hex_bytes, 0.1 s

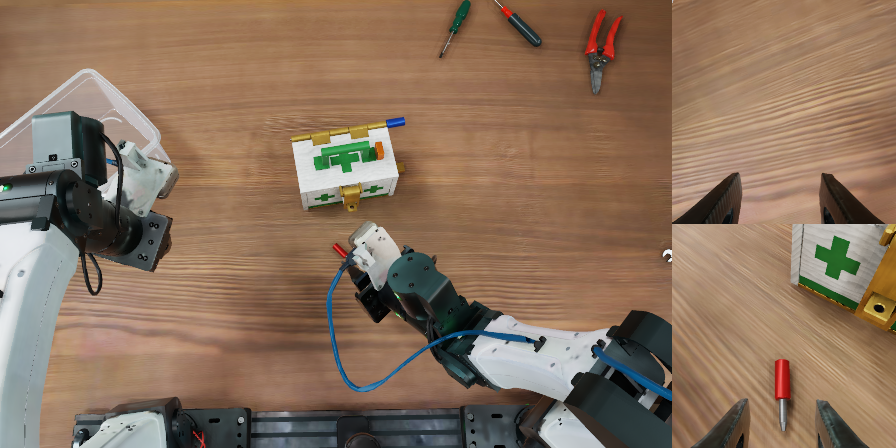R 32 744 182, -56 59 58, 72 0 70, 31. L -242 637 182, 5 99 16, 95 0 -30, 37. Camera 786, 0 95 31, 100 0 0

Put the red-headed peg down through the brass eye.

7EF80186C80A8007F9AE8800800800800800800989
